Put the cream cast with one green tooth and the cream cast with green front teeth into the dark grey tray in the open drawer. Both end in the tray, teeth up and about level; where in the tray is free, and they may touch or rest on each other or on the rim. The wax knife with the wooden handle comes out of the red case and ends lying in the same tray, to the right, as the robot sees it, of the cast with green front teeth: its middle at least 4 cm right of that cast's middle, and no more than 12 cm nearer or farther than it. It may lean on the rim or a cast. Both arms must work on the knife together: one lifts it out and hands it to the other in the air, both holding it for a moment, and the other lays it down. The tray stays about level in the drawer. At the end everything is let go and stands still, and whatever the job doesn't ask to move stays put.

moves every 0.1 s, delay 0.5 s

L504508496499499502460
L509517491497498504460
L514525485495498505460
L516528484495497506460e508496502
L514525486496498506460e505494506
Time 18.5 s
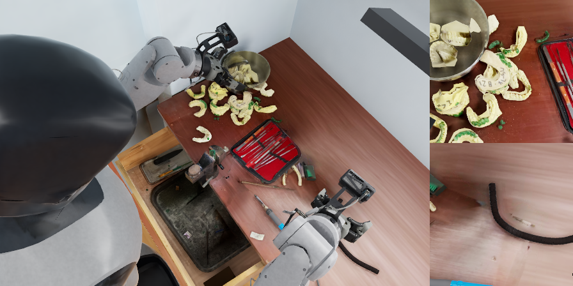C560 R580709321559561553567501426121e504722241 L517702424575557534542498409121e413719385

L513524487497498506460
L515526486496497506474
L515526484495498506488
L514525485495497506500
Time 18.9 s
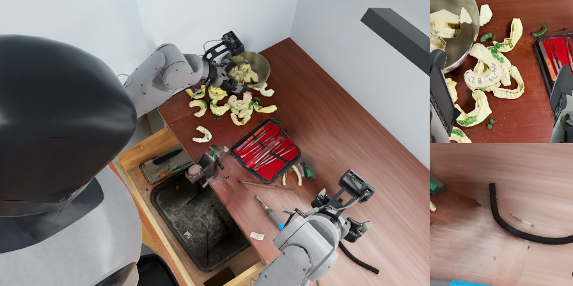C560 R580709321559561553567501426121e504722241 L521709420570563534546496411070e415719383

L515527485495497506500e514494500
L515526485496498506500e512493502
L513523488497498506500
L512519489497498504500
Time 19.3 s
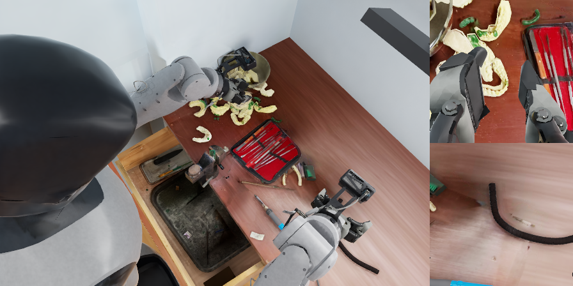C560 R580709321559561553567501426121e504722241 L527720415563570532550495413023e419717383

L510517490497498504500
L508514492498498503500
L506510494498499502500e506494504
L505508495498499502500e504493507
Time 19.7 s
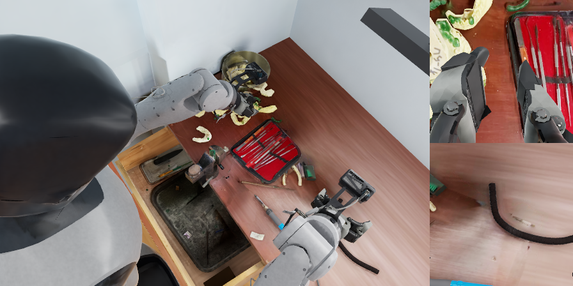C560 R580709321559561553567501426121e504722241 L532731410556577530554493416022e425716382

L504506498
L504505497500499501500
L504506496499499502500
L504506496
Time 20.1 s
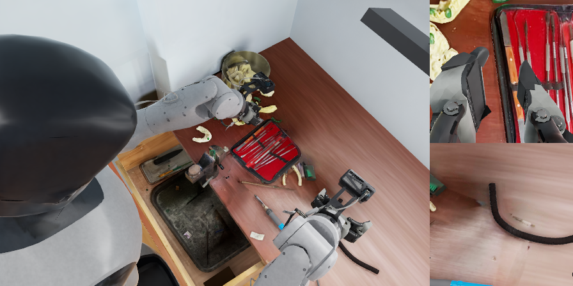C560 R580709321559561553567501426121e504722241 L536737406551581528557493418022e429715380

L504505497499499501500e503495505
L503504498e502494507
hold
hold
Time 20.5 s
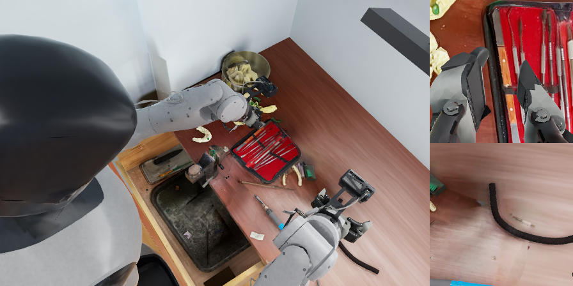C560 R580709321559561553567501426121e504722241 L537740404549583528558493419022e431713381

hold
hold
L499508503499498503500
L497516505498497505500
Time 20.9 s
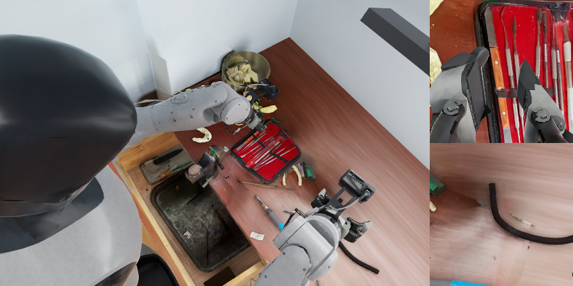C560 R580709321559561553567501426121e504722241 L539742403548584527559492420022e432712382

L498516503498498505500
L499513502499499503500
L500510500
L500511499e498498505
L499509498e497498506
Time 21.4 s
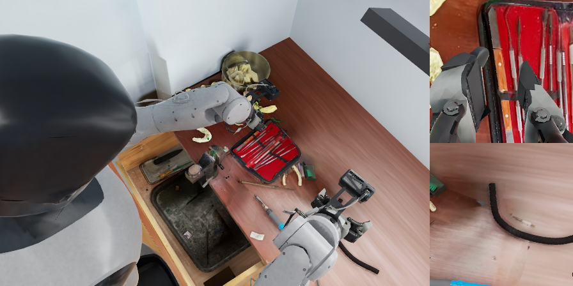C560 R580709321559561553567501426121e504722241 L538744404545585527560493421022e433711382

L499504502
L500501500500500500494
L500500499500500500494
L500500499500500500489
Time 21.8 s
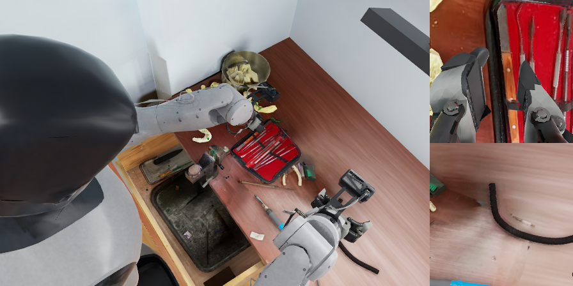C560 R580709321559561553567501426121e504722241 L538749405542587527562494422022e434711381

L500500499500500500491
L500500499500500500493
L500500499500500500495
L500500499500500500495
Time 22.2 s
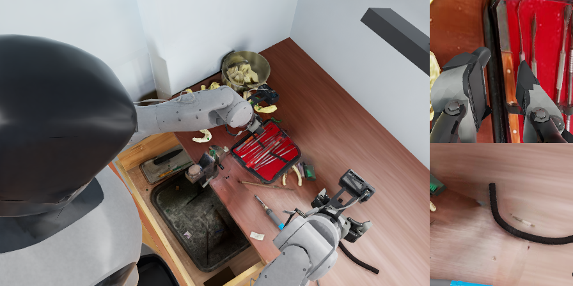C560 R580709321559561553567501426121e504722241 L538751405542587527562495422018e433710383

L500500500500500500495
L501490501500500499504
L503480502500501498500
L506473505502502496500
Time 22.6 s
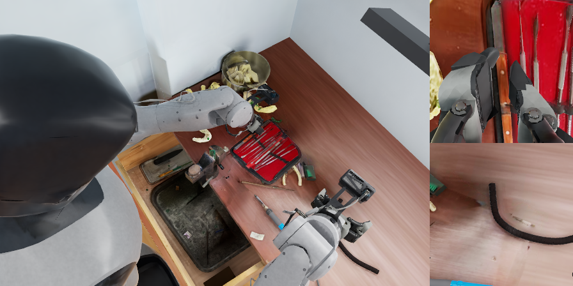C560 R580709321559561553567501426121e504722241 L538751405542587527562495422008e433710383

L508473506502503495500
L505484504501502497500e498493510
L502494503e498495508
L500499502
hold
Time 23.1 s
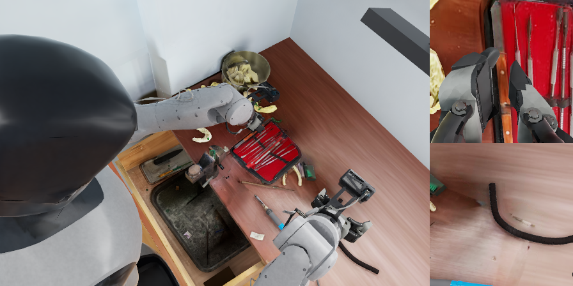C560 R580709321559561553567501426121e504722241 L539746405543586527561494421008e433709384

hold
hold
hold
hold
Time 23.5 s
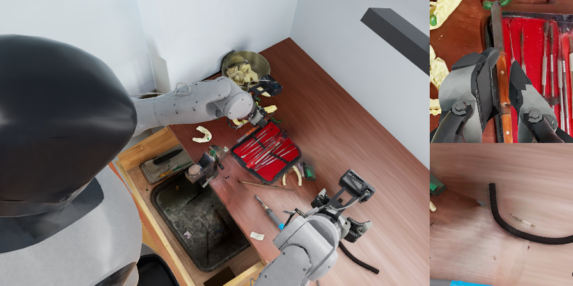C560 R580709321559561553567501426121e504722241 L540741406547584527559493420008e433707386

R495501506502499503460 L502496497498501497500
R490503512504498505460 L505493493497502495500
R483504520506497509460 L507490488495502492500
R479506525508496512460e504497501 L508488483492503490500
R477505528510495513460e505496498 L509487481491504489500
R479506525508495512468 L509486482492504488500e491508497
R487504517505497508484 L506492488495502492500e493505500
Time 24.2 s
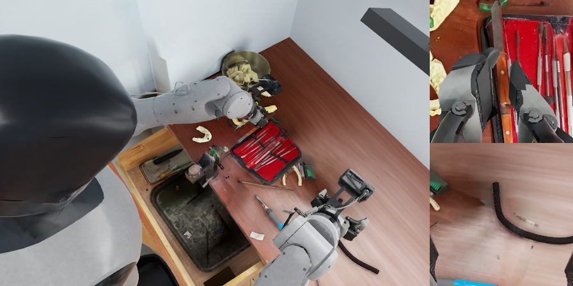C560 R579710323557561555567504426099e504722241 L541740405549583525558490419008e432708386

R485503519506497508494 L505492489495502493500
R479504524508496511500e502499500 L508488484492503490500
R484504519506497509500e506496493 L505491488494502493500
R487506515504498507500 L505492488495502493500
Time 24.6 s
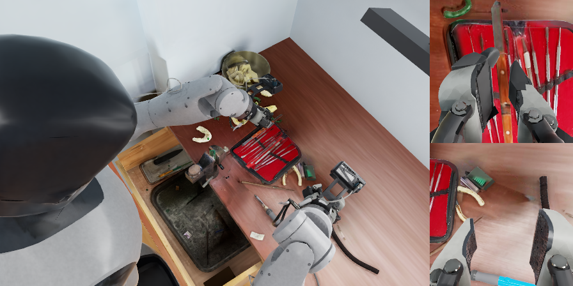C560 R570712333542563566570524432041e504722243 L545734399563577514551473418008e430711384

R482505522507497510500 L509487484493503490500
R484505519506497509500 L506492488494502493500
R485505519506497509500e499500503 L505492488494502493500
R482504522507496510500e499500502 L507489485493503491500
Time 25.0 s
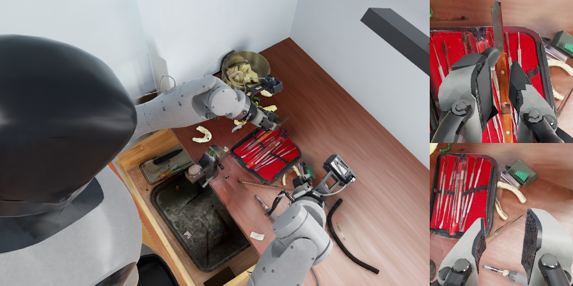C560 R562713342529561574568540439030e504722246 L548729393572569506544460419008e428714383

R486506516504497508500 L506492488494503493500
R488504514504498507500 L505494491496502494500
R488503515505498507500 L504494492496501494500
R489504513504498506500 L503495492496501495500
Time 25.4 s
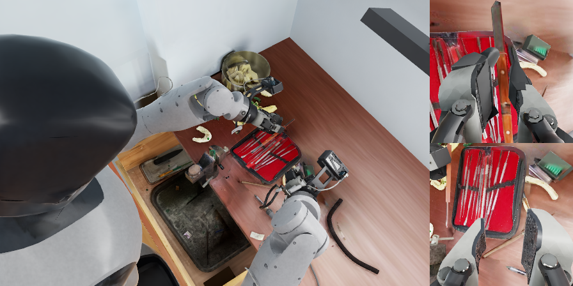C560 R556715349519557580565553446030e502723248 L551724388580560498536450422008e427716379

R491503511504498505500e499500500 L503496494496501496500
R493502508503498504500e501499498 L502497495497501497500
R496504505501499503500 L502498496498501498500
R496501505 L502498496498501498500
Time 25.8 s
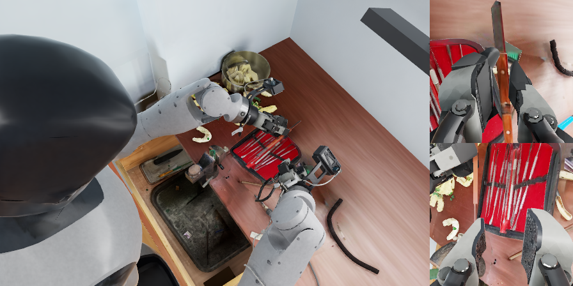C560 R550717356509553584561564453030e502723249 L553720383586551491527441424008e426718376

R495500506502499502500 L502498497498501498500
R494501507502499503500 L502499497498501498500
R495502506502499503500 L502499497498500498500
R496501504 L500500498
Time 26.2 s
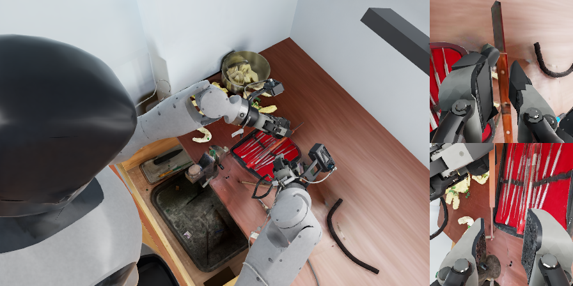C560 R546718360504550587557570458030e500724251 L555718381588546487523436426008e426719374

R499501502
hold
hold
hold
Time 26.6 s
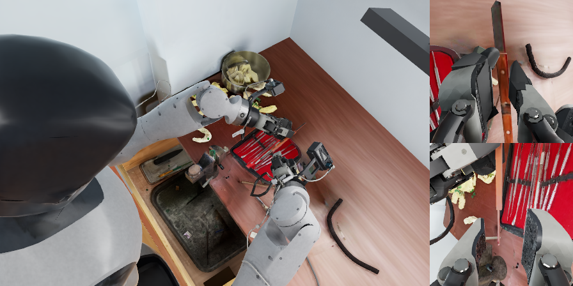C560 R544718362501548588556573460030e500724252 L556717379589542485520434428008e426720373

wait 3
R499504507
R498507513501501500500
R497507514
R497506512
R499505510
R499503508
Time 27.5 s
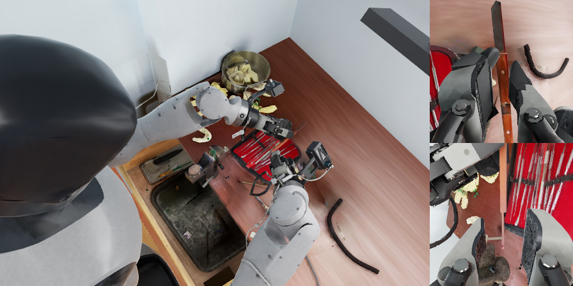C560 R544718363500547588555574461030e499725253 L556717379590542485519433428008e426720372

R499502507501501500500
R499502507
R498504507
R499504505
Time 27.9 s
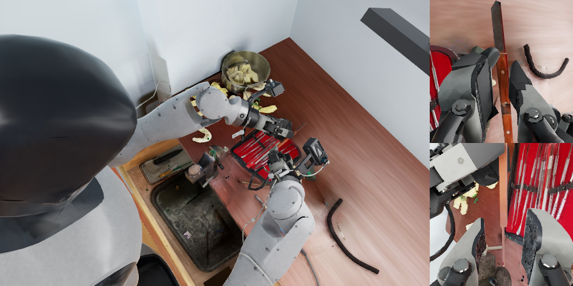C560 R543721368501546589554574461030e498725256 L556717379590542485519433428008e426720372

R500502504
R500500503500500499494
R500500501500500499494
R500499500500500500488
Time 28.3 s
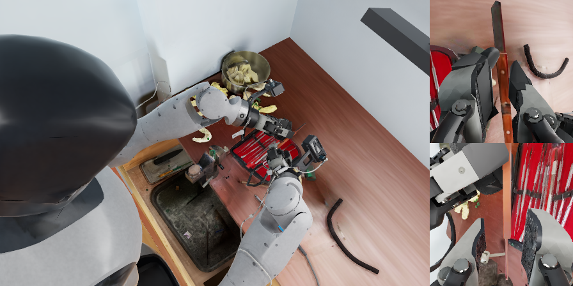C560 R543722371502545589554575461030e497725257 L556717379590542485519433428008e426720372

R500500500500500500488
R500500500500500500488
R500500500500500500491
R500500500500500500492
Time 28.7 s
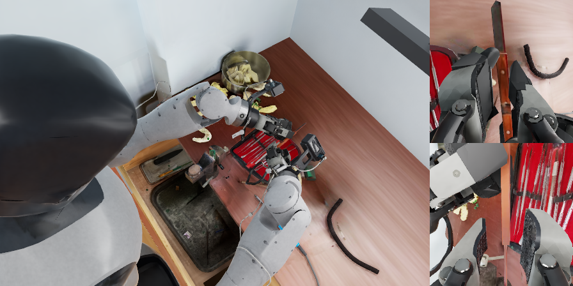C560 R543723372502545589554575461027e497725258 L556717379590542485519433428008e426720372

R500499500500500500494
R500499500500500500495
R500499500500500500495
R500499500500500500495
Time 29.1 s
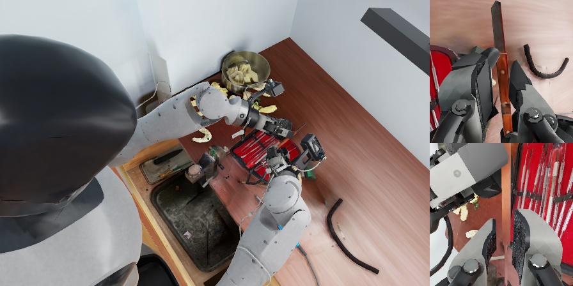C560 R543723372502545589554575461011e497725258 L556717379590542485519433428008e426720372

R500499500500500500504
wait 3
L500501500500500500523
L500501500500500500523
L500500500500500500515
hold
hold
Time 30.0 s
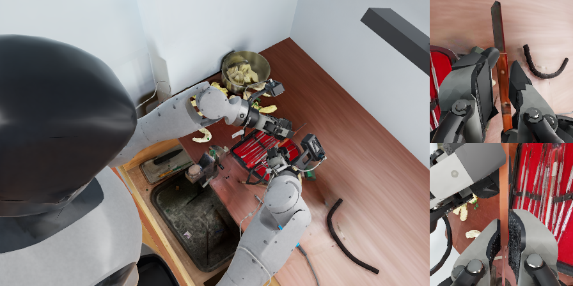C560 R543723372502545589554575461006e497725258 L556716379590542485519433428008e426720372

hold
hold
L493496501
L484492503
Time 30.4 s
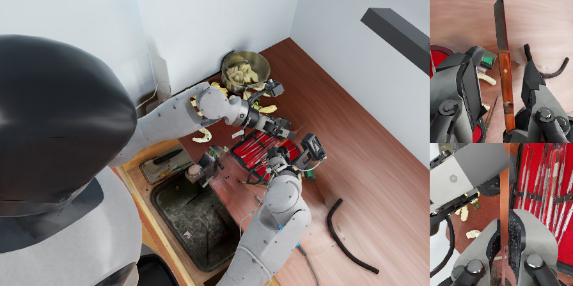C560 R543722372502545589554575461006e497725258 L555717379590542485519433428029e426720373

R498496486499499499500 L475491507501501501500
R496491472 L470492509502501503500
R499493478 L480495508
R492503480496496495500 L483498508504501504500
R482508475492491492500 L478502510506502507500
R487507478494493493500 L482500509505501505500
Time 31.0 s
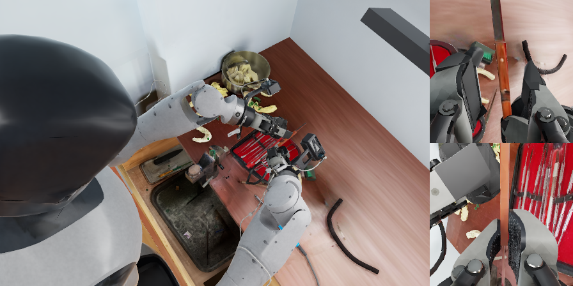C560 R542722372501545589554574461006e497725257 L551715379589542484519433428029e423721373

R486509479494493493500 L483500509505501505500
R480512474492490491500 L478502510506502507500
R486509480494493493500e510493475 L484500509505501505500
R487509480493493493500e512490473 L484500509506501505500
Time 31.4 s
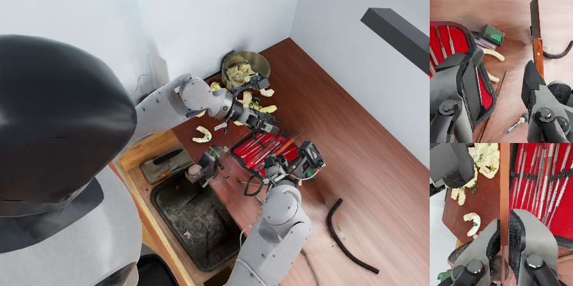C560 R539721363499549587559571461006e497726251 L542714382586548485521438425029e418721378

R483511474491491491500 L479502510507502508500
R487507481494493493500 L484500509505501505500
R486509481494493493500 L484499509505502505500e489486522
R481511475492491491500e511485471 L478502510506502508500e485481528
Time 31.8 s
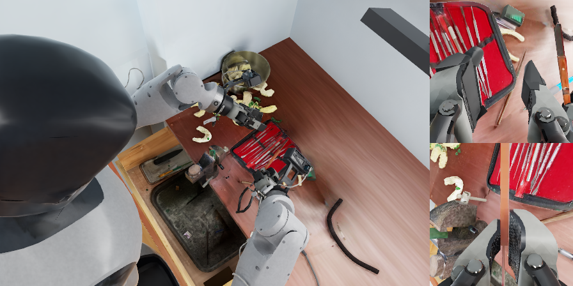C560 R532724354494557582571560463006e499725242 L534715385581556486524445420029e414719383

R485509480494493494500e513483473 L484500510506501506500
R486510480493493493500 L484500508505502505500
R481511478492491490500 L478502510506503507500
R484508484494493493500 L484500508505502505500e487480522
